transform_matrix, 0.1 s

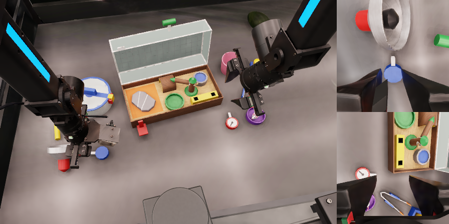R 354 -215 154, 33 22 -92, 93 5 35, 51. L 327 198 59, -2 2 -100, 97 -24 -2, 30. Camera 32 38 713, 47 -11 -88, -24 -97 0
right matrix: -0.122 0.934 0.335 0.354 0.974 0.048 0.220 -0.215 0.189 0.353 -0.916 0.154; gripper: 0.051
left matrix: 0.239 0.971 -0.020 0.327 0.971 -0.239 0.017 0.198 0.011 -0.023 -1.000 0.059; gripper: 0.030

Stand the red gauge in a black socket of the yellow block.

right matrix: -0.184 0.875 0.448 0.337 0.983 0.159 0.093 -0.235 0.010 0.457 -0.889 0.143; gripper: 0.052
left matrix: 0.239 0.971 -0.020 0.328 0.971 -0.239 0.016 0.198 0.011 -0.023 -1.000 0.060
